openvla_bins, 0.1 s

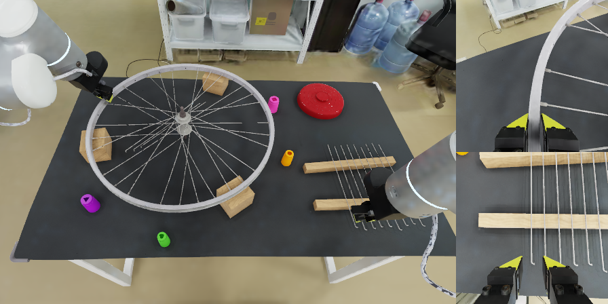R 353 174 686, -4 47 88, 100 -3 6, 25. L -404 -181 877, 9 27 96, 93 33 -18, 14. Camera 722, 4 -56 -83

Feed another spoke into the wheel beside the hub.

127 131 133 127 127 128 33 128 128 128 128 128 128 0
